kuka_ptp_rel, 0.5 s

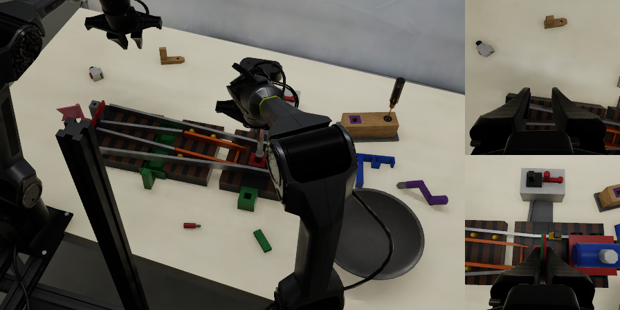R joints 37 94 -62 -23 38 47, 331 -77 162, 49 7 -87, 16 -99 1, 6. L joints -6 106 -91 2 66 -22, 418 272 186, 26 2 -96, 33 -94 7, 28. Camera -360 -317 960, 57 25 -78, 40 -92 0

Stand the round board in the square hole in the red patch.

R: PTP_REL {A1 -0.25, A2 0.87, A3 1.44, A4 -1.17, A5 -2.25, A6 1.32}
R: GRIP(0.0)
L: GRIP(28.3)
